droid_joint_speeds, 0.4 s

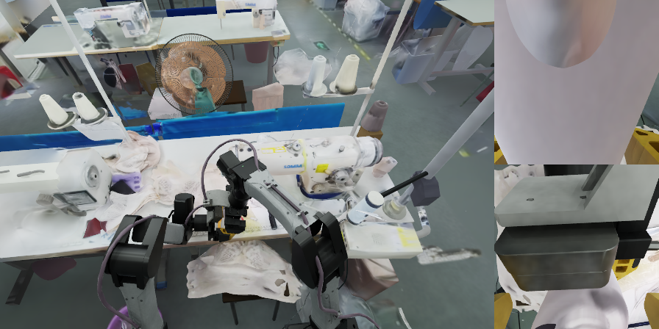R joints 30 112 103 -71 -12 -56, 337 9 160, 4 27 -96, 100 -4 3, 92. L joints -10 118 49 31 78 37, 342 6 89, -1 -99 -13, -100 1 -1, 58. Camera -52 -22 871, 64 -4 -77, -8 -100 -2

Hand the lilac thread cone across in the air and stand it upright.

[-0.07, -0.05, 0.15, -0.21, -0.01, -0.07, 0.02, 0.03, 0.01, 0.01, -0.05, 0.04, 0.05, 0.58]
